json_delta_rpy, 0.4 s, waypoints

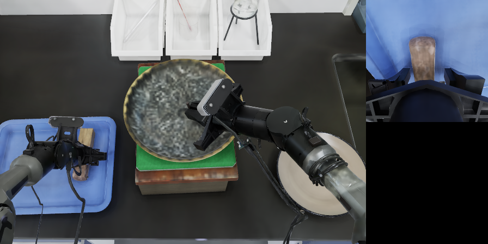R 383 -13 218, 47 73 -50, -85 52 -4, 5. L 364 284 27, 40 -1 -92, 5 100 1, 65. Camera -1 -1 869, 48 2 -88, 0 -100 -2

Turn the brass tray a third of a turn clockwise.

{"right": {"position": {"x": -0.2, "y": 0.3, "z": 0.0}, "grip": 0.00}, "left": {"position": {"x": -1.7, "y": -8.6, "z": 69.1}, "rotation": {"roll": -9.9, "pitch": -16.8, "yaw": 10.3}, "grip": 0.79}}
